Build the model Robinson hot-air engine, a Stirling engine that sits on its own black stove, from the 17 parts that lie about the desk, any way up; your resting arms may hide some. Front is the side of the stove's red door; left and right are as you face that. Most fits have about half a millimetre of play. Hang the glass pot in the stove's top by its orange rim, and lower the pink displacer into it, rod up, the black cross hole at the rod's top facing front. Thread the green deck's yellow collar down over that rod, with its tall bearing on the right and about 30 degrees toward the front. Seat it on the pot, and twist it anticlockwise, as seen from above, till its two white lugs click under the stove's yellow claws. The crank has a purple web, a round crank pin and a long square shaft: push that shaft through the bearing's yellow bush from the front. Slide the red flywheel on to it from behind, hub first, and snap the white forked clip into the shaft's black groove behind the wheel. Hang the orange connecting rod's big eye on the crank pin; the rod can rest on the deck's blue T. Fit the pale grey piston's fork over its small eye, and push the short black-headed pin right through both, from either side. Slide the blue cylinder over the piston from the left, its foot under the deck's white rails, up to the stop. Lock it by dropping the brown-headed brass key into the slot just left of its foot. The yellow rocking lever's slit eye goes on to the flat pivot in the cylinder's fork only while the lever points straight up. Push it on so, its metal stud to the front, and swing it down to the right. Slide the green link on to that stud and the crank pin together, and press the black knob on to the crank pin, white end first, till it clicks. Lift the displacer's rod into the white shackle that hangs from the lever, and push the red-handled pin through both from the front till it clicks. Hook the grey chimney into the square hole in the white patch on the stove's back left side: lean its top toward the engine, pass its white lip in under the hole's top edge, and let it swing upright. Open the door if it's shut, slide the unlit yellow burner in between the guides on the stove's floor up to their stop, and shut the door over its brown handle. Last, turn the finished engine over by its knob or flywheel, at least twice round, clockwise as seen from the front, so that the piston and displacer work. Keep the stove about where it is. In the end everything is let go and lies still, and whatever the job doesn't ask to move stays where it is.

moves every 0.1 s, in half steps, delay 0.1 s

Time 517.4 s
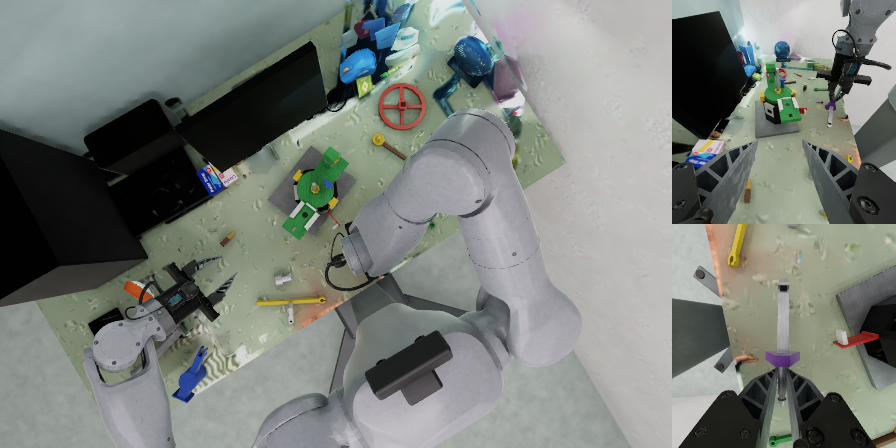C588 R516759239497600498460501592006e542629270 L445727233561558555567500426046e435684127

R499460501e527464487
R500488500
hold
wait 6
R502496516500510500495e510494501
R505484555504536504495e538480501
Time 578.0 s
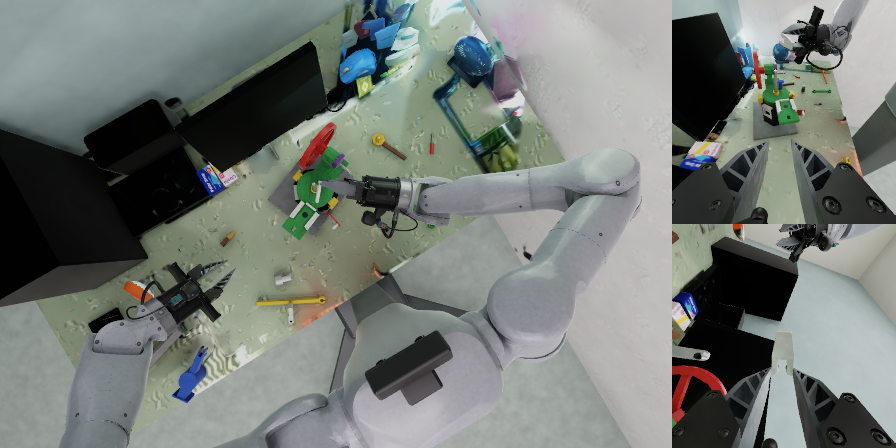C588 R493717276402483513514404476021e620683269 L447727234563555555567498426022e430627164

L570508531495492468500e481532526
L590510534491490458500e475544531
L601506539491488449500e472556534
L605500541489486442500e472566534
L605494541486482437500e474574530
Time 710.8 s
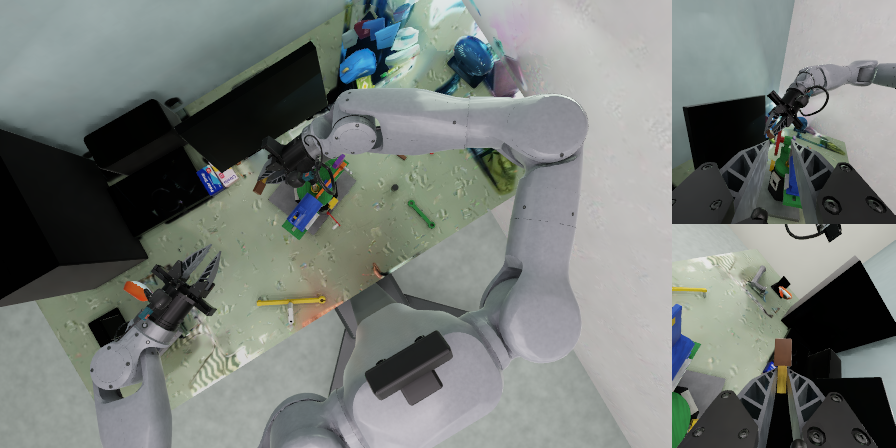C588 R461722277423555468436436542007e584663287 L447699243557510581582483445022e436670122

L504494499
hold
hold
hold
R497502497497500497494e494502500
R493506490487502490494e484508502
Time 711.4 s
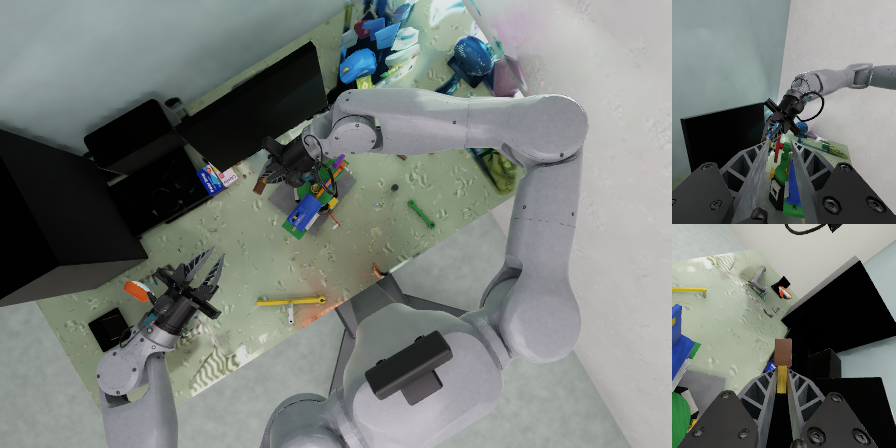C588 R461722277424556467435437543007e582664287 L448697242557507582582486444022e438671120

R484508476473502485494e470516502
R478508459460502481494e456524502
R474502441452500478494e449532501
R472486425443494478494e442540497
R470466416435490481494e439544494
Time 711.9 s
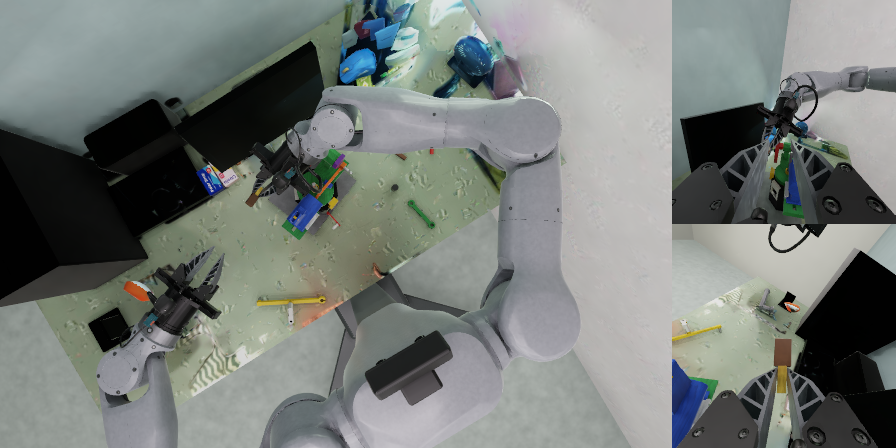C588 R457722266434553446426471561007e573670287 L448698242557507582582486444022e438671120

R472450414432488484494e440544490
R478440423436486488494e446542487
R482434438442486494494e455536487
R487442456455488498494e464528488
R493466473475492500494e479518490
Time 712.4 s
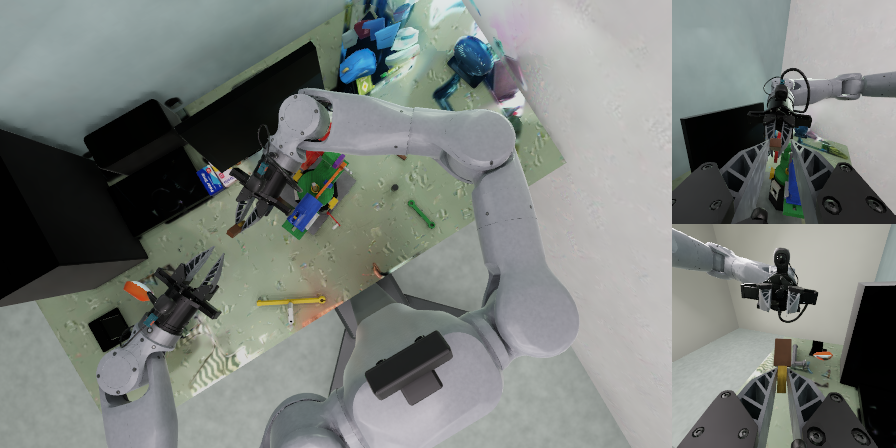C588 R452706248446521418418512557007e562678285 L448698242557507582582486444022e438671120

R496486487490498502494e493508496
R499496496
hold
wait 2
L506502511499500501509
L512502520499500501509
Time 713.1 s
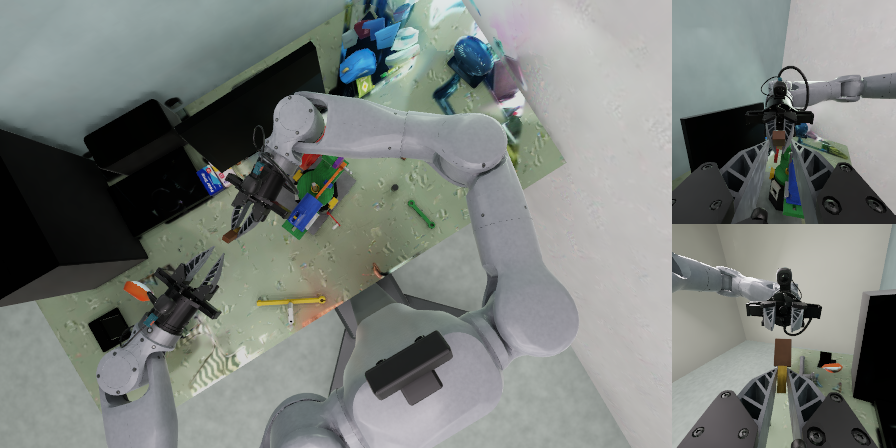C588 R452705247447517417418514555007e560680284 L448698243556508582582486445026e437671120

L517502520500500500505
L514502517
L512502514
L510500510
L509500508
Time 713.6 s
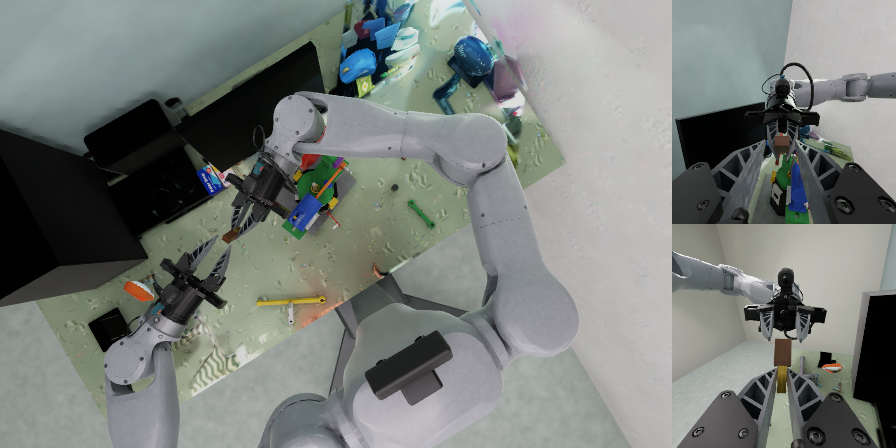C588 R452704247447517417418514555007e560680284 L451699247556508582582486445031e435670123

L507498510
L509500511
L509500508
L507498504
L504498501
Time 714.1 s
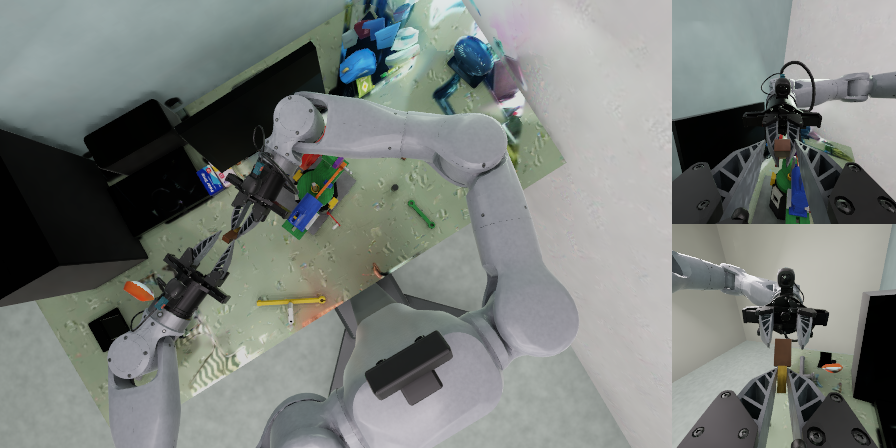C588 R452704247447517417418514555007e560680284 L452699249556508582582486445031e434669124

hold
hold
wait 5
L500498500499502501469
L500498500499502501469
L497498500500500500483
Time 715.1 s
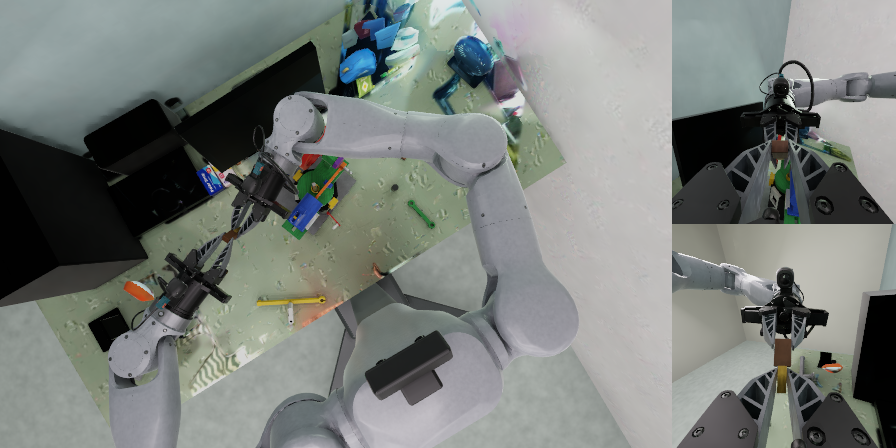C588 R452704247447517417418514555007e560680284 L452699249557508582582485445016e434669124

L497500500500500500485
L497500500500500500485
L497498500500500500485
L500498500
L500500500
L497500500
hold
R500500500500500500514
R500500500500500500512
R500500500500500500508
hold
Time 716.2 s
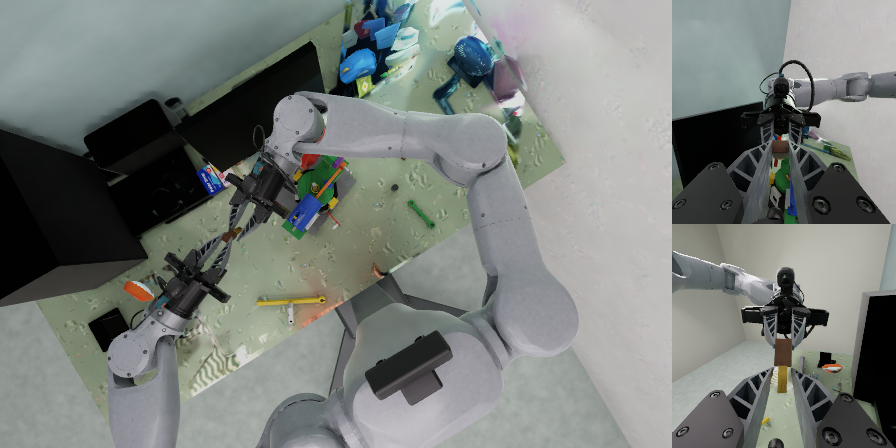C588 R452704247447517417418513555018e560680284 L452699249557508582582485445016e434669125

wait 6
R510498518e504496501
R532492550e517492505
R535490565e521490507
R518490542e513492504
R502494513
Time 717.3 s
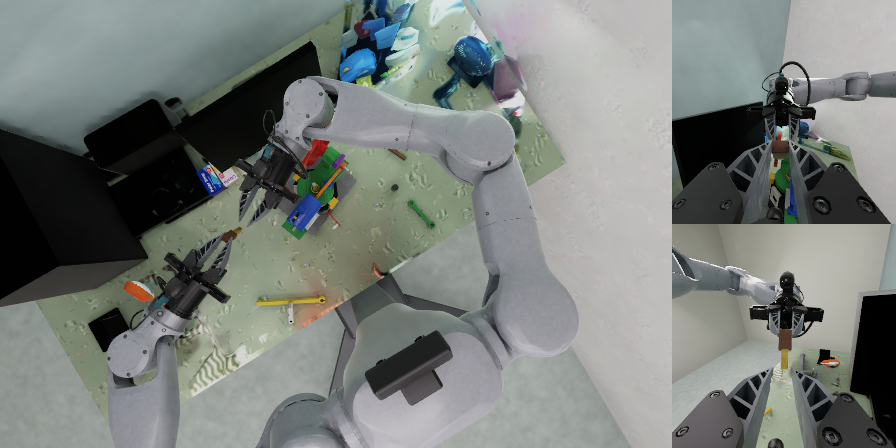C588 R457703255447517417418514555018e563679285 L452699249557508582582485444016e434669125

R499496501
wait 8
R503504508503502500500e504498501
R515518528511506503500e521496504
R535538556523512505500e545492508
R554552583533516507500e569490509
